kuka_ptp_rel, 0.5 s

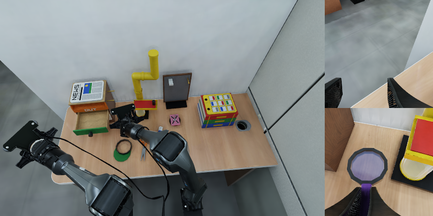R joints 44 109 -68 -50 27 75, 376 135 85, 63 17 -75, 23 -97 -2, 11. L joints 55 69 -56 2 32 -2, 195 454 250, 42 64 -64, 84 -55 1, 53. Camera -118 -34 916, 55 -2 -83, -7 -100 -2

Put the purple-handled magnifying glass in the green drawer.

R: PTP_REL {A1 -0.98, A2 -8.68, A3 -3.10, A4 30.46, A5 3.19, A6 -38.32}
R: GRIP(4.7)
L: GRIP(53.1)
